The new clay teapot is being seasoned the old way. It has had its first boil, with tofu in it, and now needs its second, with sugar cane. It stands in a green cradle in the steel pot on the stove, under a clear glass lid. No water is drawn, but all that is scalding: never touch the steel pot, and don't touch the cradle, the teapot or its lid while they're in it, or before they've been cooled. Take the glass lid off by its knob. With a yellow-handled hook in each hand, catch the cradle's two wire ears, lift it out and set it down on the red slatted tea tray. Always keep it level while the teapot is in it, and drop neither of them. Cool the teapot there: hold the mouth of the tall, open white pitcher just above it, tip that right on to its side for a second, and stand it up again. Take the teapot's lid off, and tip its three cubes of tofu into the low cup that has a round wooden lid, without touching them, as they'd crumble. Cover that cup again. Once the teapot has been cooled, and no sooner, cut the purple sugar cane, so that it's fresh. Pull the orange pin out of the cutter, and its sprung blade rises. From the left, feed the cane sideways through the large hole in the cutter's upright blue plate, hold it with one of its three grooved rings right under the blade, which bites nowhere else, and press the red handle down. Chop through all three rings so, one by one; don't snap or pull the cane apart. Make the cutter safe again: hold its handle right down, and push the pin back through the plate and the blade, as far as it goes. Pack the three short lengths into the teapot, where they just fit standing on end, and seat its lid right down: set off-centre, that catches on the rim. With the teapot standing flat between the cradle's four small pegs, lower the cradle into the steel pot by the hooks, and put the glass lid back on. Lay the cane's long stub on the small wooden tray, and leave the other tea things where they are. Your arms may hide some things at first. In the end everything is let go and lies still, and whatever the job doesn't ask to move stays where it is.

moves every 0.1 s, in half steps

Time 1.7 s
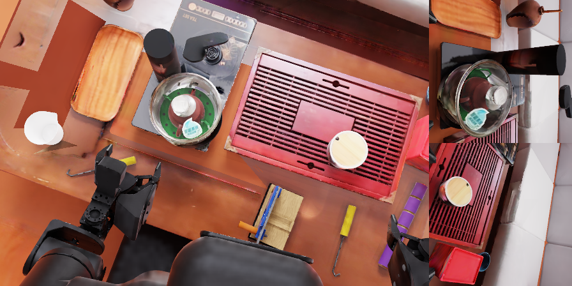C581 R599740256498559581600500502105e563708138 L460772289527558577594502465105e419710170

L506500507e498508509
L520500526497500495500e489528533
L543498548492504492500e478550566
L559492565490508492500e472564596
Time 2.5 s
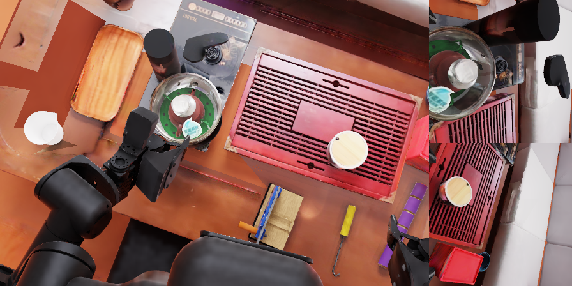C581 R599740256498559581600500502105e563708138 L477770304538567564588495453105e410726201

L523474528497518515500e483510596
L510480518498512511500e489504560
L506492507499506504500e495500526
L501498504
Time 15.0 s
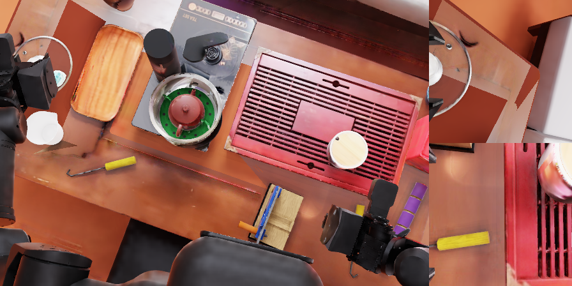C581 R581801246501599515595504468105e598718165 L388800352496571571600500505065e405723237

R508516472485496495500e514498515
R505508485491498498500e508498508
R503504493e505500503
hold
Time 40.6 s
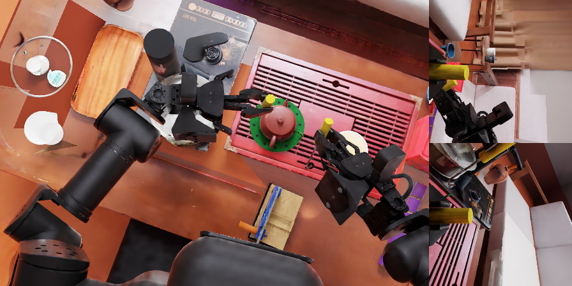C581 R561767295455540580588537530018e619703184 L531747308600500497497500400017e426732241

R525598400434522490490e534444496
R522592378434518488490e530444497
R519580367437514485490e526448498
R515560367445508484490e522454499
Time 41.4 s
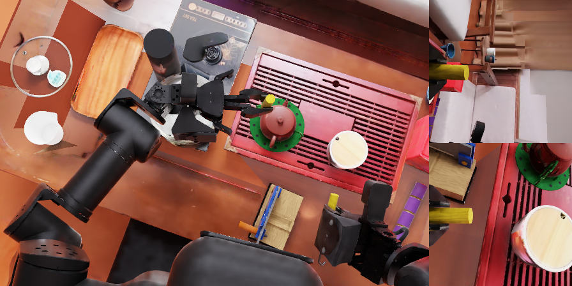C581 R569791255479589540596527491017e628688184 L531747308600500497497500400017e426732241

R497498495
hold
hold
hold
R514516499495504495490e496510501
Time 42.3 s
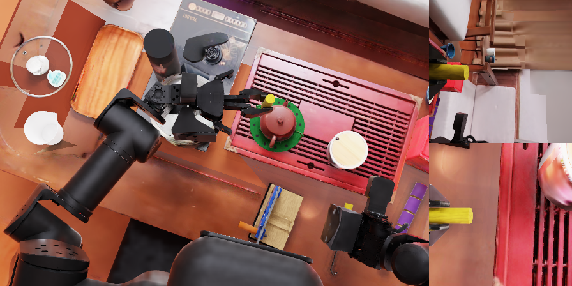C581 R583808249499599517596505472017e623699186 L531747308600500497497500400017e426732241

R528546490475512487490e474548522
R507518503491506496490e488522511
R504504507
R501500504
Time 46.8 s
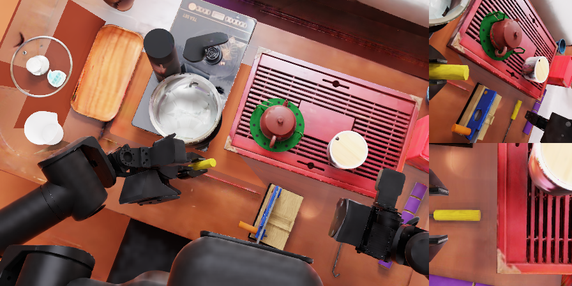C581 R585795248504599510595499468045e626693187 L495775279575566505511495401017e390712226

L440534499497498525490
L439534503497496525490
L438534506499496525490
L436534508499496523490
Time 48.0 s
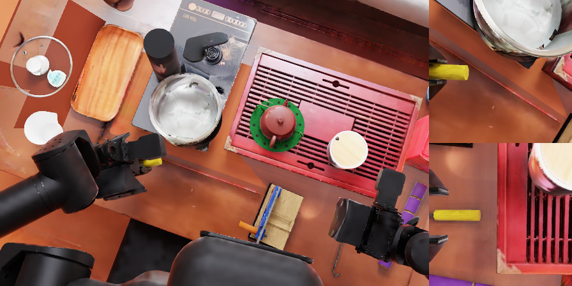C581 R585795248504599510595499468045e626693187 L460795282535594505520497402017e386706233

L444530508499498521490
L434536509497496525490
L459522507498498517490
L464522504497498515490
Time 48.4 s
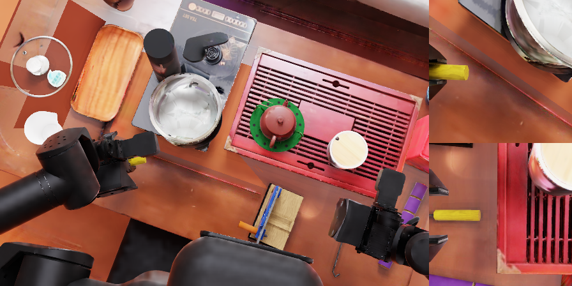C581 R585795248504599510595499468045e626693187 L449801284521598504522499403017e387706235

L460526505499498515490
L458528503499498515490
L472518504498498511490
L484520503499498506490
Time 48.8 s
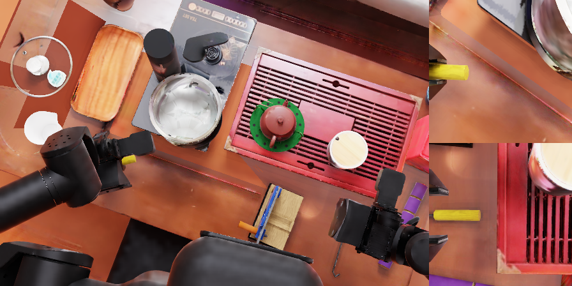C581 R585795248504599510595499468045e626693187 L443805285512599503524500403017e388707236

L492522502
L492522500499500504490
L494514501
L498512500
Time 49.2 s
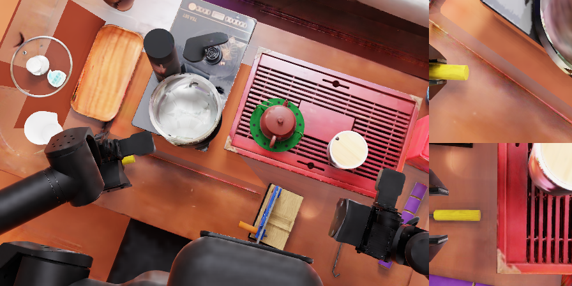C581 R585795248504599510595499468045e626693187 L441809285510599503524500403017e389709237

L498512500
L500512500
L500512502
L500512502
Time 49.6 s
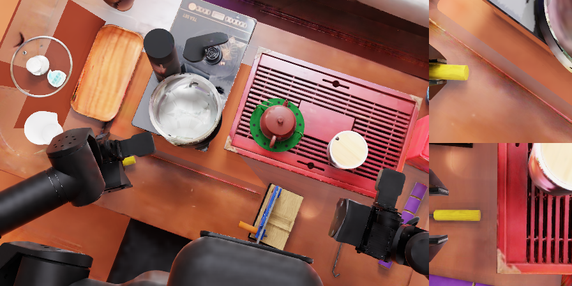C581 R585795248504599510595499468045e626693187 L441812285510599502524500403017e390710237

L500512502
L500506500
L500502500
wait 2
L498500502500500500540
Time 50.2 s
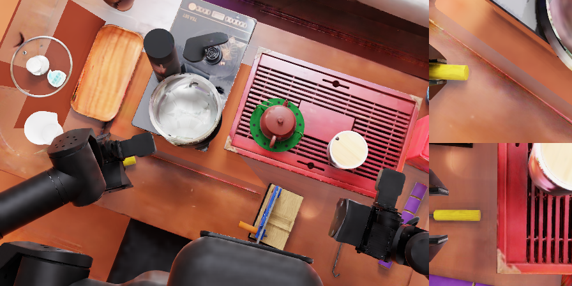C581 R585795248504599510595499468045e626693187 L441813285510599503524500403020e391711237

L498500502500500500540
L500500500500500500540
L500500500500500500540
L500500500500500500540
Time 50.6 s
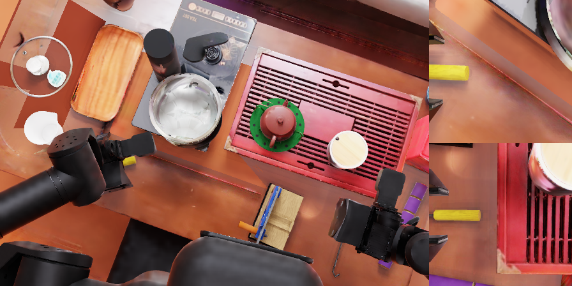C581 R585795248504599510595499468045e626693187 L441813285510599503524500403067e391711237

L500500500500500500530
L500500500500500500515
L500500500500500500505
hold
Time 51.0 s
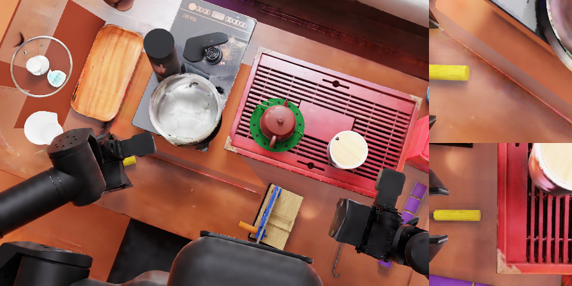C581 R585795248504599510595499468045e626693187 L441813285510599503524500403097e390710237

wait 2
L500480500
L500462500
L492456500503496495500
L487462497507492492500
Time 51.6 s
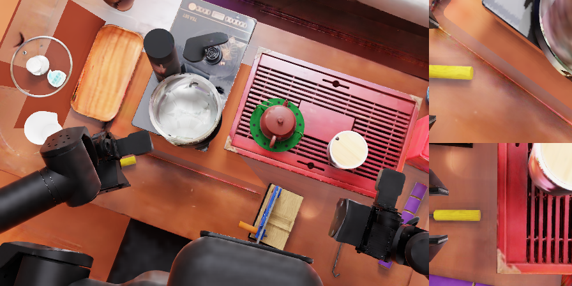C581 R585795248504599510595500468045e626693187 L441806285512599504526501403097e387706235

L470468496512484489500
L464470496515480484500
L452472494516476482500
L449472493516476482500
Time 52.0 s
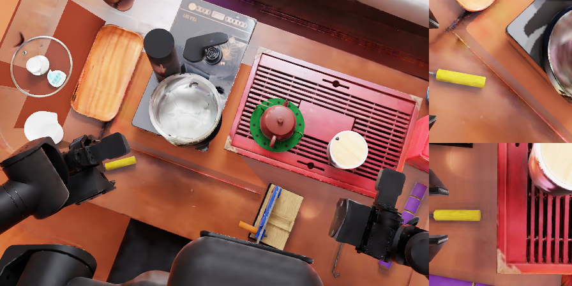C581 R585795248504599510595500468045e626693187 L435801284521596516538507408097e381698225

L445472492515474484500
L447472493517474484500
L447476493516474482500
L445480494516474482500
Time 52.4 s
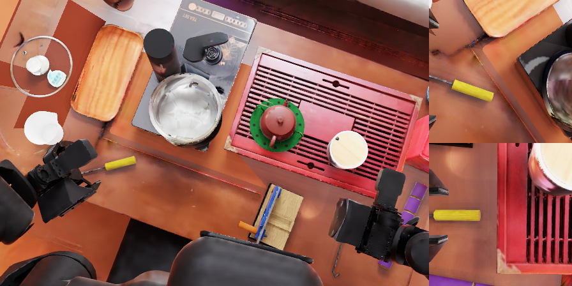C581 R585795248504599510595500468045e626693187 L425794283531589535558512419097e379690206

L443482500516474482500
L446486504516474482500
L444490508517474484500
L446494508516474482500
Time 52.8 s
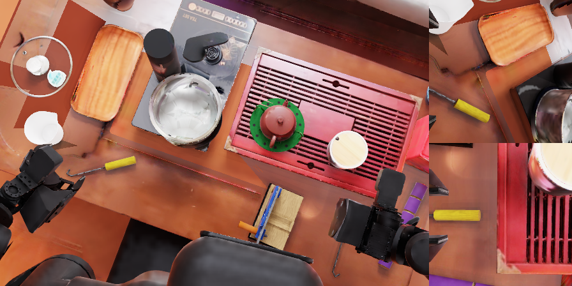C581 R585795248504599510595500468045e626693187 L416791285535578551573512432097e384691192

L448498514516474482500
L447502518516474482500
L448504526518474482500
L448510526516474482500
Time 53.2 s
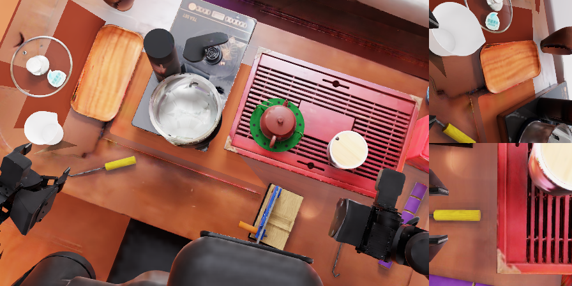C581 R585795248504599510595500468045e626693187 L407791288534567565584509446097e390697186

L470508513508484490500
L474508512508488492500
L473504518512486489500
L472510512508484488500
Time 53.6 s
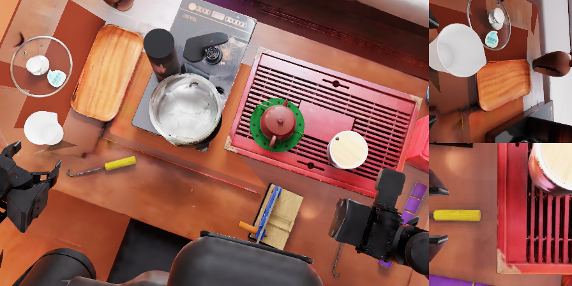C581 R585795248504599510595500468045e626693187 L400792292531558575591505458097e394704186

L482506510505490493500
L484504510505492495500
L485502507505492495500
L487504505505492495500
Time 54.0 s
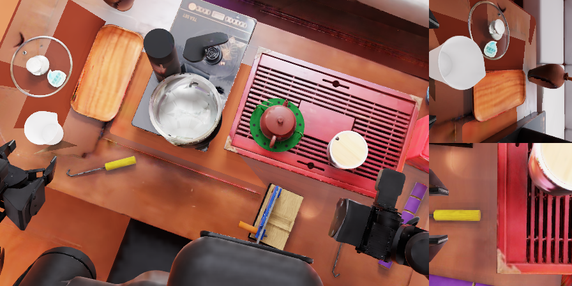C581 R585795248504599510595500468045e626693187 L397793294529554579593503464097e397707187

L489502507505494495500
L489504507505494495500
L489504507503494495500
L493504504503496495500
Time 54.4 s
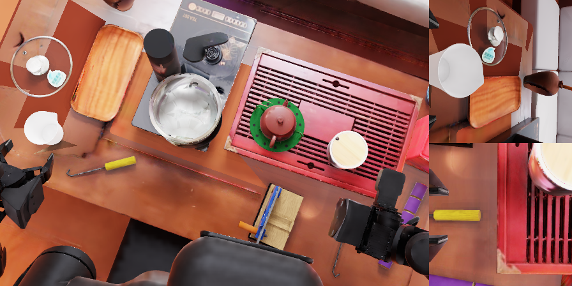C581 R585795248504599510595500468045e626693187 L395794295528551581594501467097e398709188

L497500503
hold
hold
hold
L505512513e501510514
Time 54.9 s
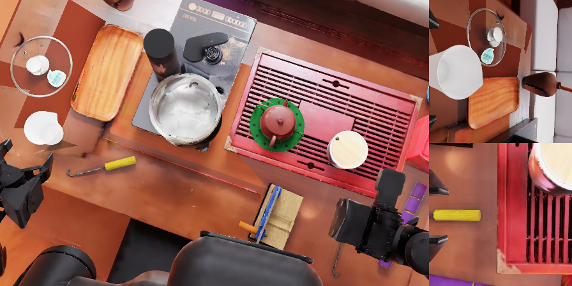C581 R585795248504599510595500468045e626693187 L394794296528550582595500468097e399711189

L516538544e506534544
L526554570e509548570
L523542565e508538562
L511518530e503516530
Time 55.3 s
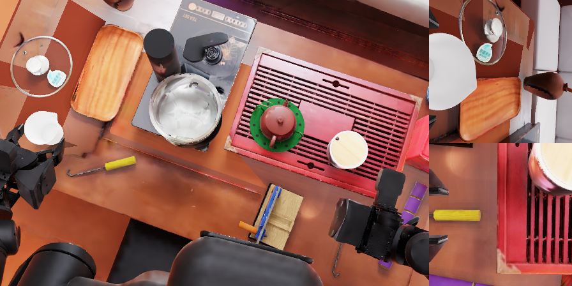C581 R585795248504599510595500468045e626693187 L398802307528549582595500468097e401718199

L501506506
hold
hold
hold
hold
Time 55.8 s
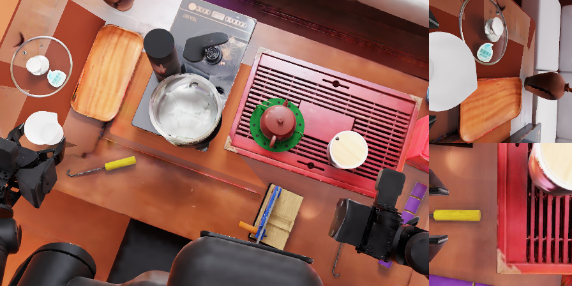C581 R585795248504599510595500468045e626693187 L399802307528550582595500468097e401718199

L498500500500500500460
L498500500500500500460
L500500500500500500460
L500500500500500500460
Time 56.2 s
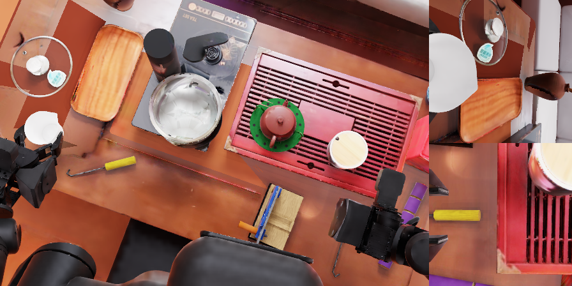C581 R585795248504599510595500468045e626693187 L398802307528550582595500468073e401718200

L500500500500500500460
L500500500500500500460
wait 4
L505494505e498498500
L518482516500504498490e492494502
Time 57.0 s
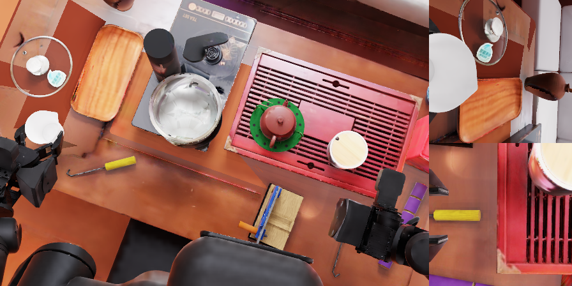C581 R585795248504599510595500468045e626693187 L399802307528550582595500468073e400718200

L540464532502512498490e487492507
L561446546503518497490e482488512
L583430551505524495490e477484515
L605418548505530495490e473480518
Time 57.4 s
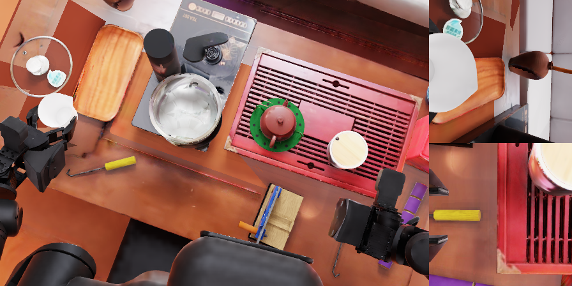C581 R585795248504599510595500468045e626693187 L412791317540548578589498455073e396715203

L623410538503534495490e471478519
L641400524501538496490e469476519
L650396503502540498490e470474521
L656396484502542498490e470472523
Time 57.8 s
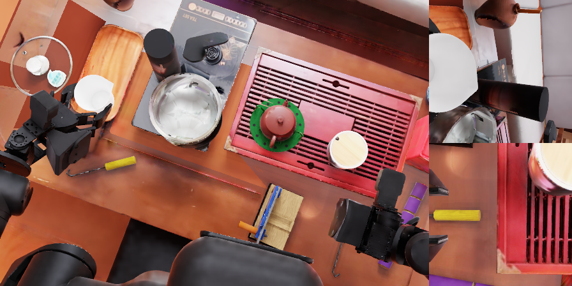C581 R585795248504599510595500468045e626693187 L440772320560547564574497433073e390710207

L655402459498544500490e471472527
L650408438498546500490e473472526
L640414422498544502490e475472526
L621426409497542505490e479474525
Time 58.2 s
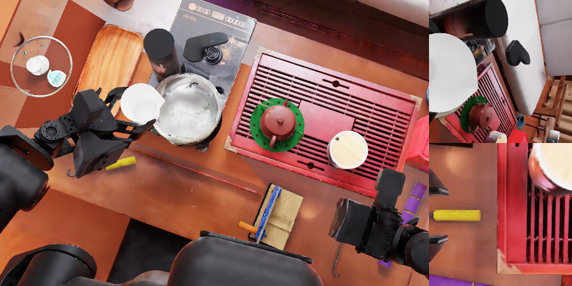C581 R585795248504599510595500468045e626693187 L469754307576550542550497413073e385704213

L604436405497538505490e482476522
L584448408497532505490e484478520
L564460418499528504490e487482515
L543472437499522504490e492486510
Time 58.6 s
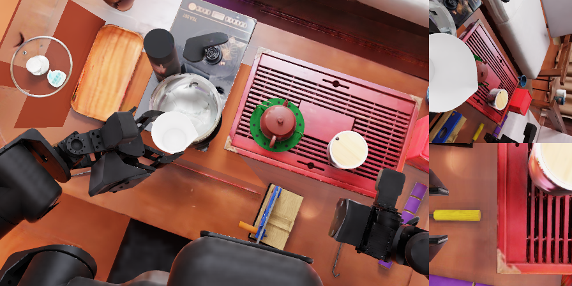C581 R585795248504599510595500468045e626693187 L484745291581554524530497405073e382700216

L524484460498512502490e495492507
L511492483e498496500
L503498495
hold
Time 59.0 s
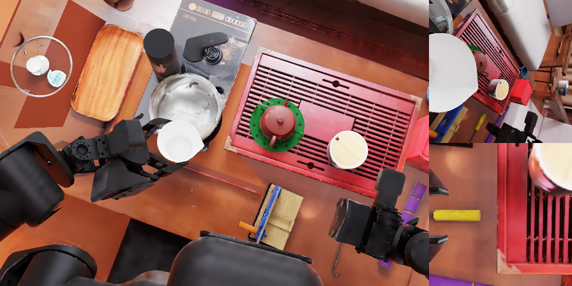C581 R585795248504599510595500468045e626693187 L486743287581554521527497404073e382700217

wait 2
L501500504e502504500
L505506515499494496490e506512501
L511514532499486494490e515526503
L516524546498480490490e525540509
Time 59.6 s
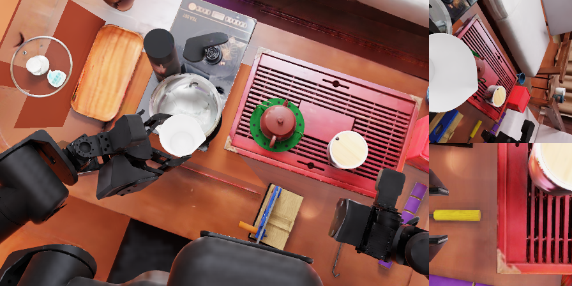C581 R585795248504599510595500468045e626693187 L488745292581552526533496406073e384703218

L527532556497476488490e532548515
L538540559495476489490e541556526
L552542560495476489490e551562536
L568544559493478489490e559562544
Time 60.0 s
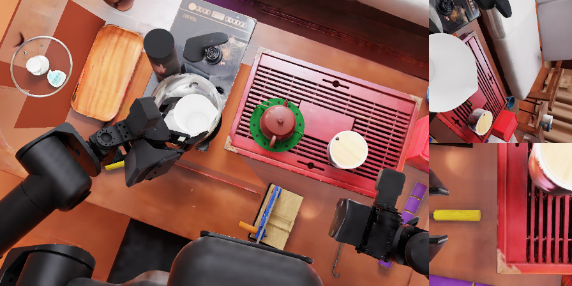C581 R585795248504599510595500468045e626693187 L496754304579547540550490414073e393714223

L586544553494482491490e566560557
L598542546497486495490e570552566
L610540535498492498490e573544572
L614534526498496500490e577534577
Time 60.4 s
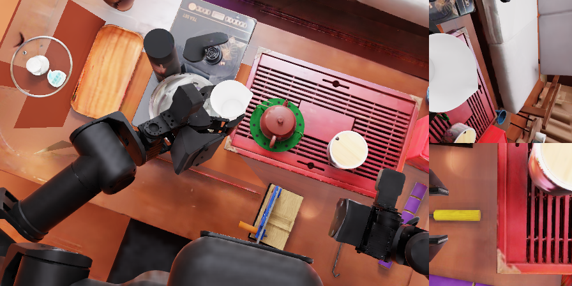C581 R585795248504599510595500468045e626693187 L516762314575546547558487420073e407724236

L613528520501500504490e575524578
L605524513506502509490e570512575
L596520509508502510490e565504572
L581516504508504510490e557498561
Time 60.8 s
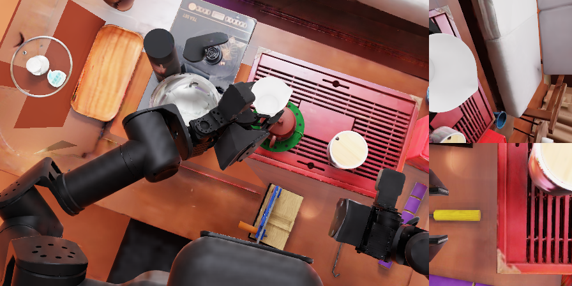C581 R585795248504599510595500468045e626693187 L534767317572548549559492420073e419727249

L562510504508504510490e546494551
L544506505508502508490e535494537
L527504502505502505490e521496522
L511500502e508498510
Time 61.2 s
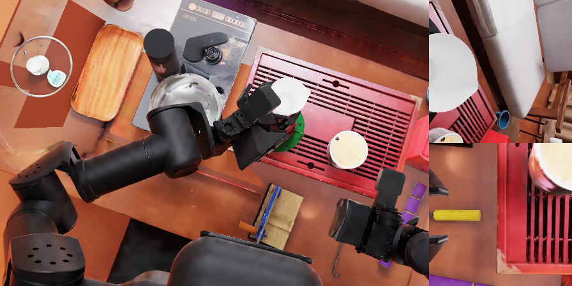C581 R585795248504599510595500468045e626693187 L543769317570550550558500419073e426726257

L503498503
hold
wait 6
L502500500520514514490
L500500500539528528490
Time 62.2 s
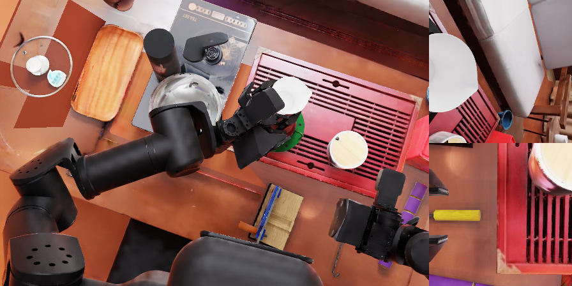C581 R585795248504599510595500468045e626693187 L544768318570550551552512416073e426724260

L500500498557542543490
L499500496569550550490
L501500494573554553490
L499504494574554555490
